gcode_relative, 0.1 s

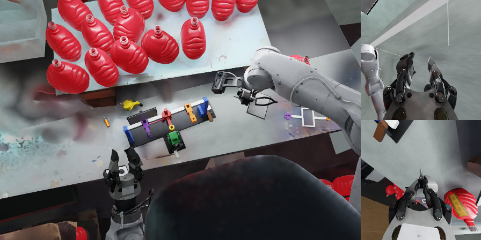R 491 -286 88, 4 3 -100, 84 -55 2, 10. L 347 135 327, 85 -21 49, -5 88 47, 32. Camera 163 35 1042, 31 -8 -95, -26 -97 0

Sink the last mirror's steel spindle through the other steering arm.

T1 G91 G1 X-4.4 Y6.0 Z7.8 A2.1 B-0.7 C-3.4 S0.0
T2 G91 G1 X2.1 Y-4.0 Z11.7 A1.5 B-3.6 C-1.7 S32.6
